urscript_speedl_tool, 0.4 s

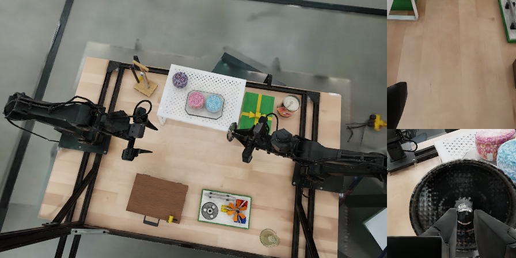R 155 923 243, -85 35 39, 48 22 85, 11. L -149 918 216, 75 65 -15, -19 0 -98, 79. Camera 1147, 0 96 27, 100 0 0

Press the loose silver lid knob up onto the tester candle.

speedl(in_tool([-0.008, 0.101, -0.058, -0.25, -0.40, 0.23]), a=5) # right
rq_move(255) # right
speedl(in_tool([-0.068, -0.001, -0.058, 0.01, -0.49, 0.00]), a=5) # left
rq_move(1) # left
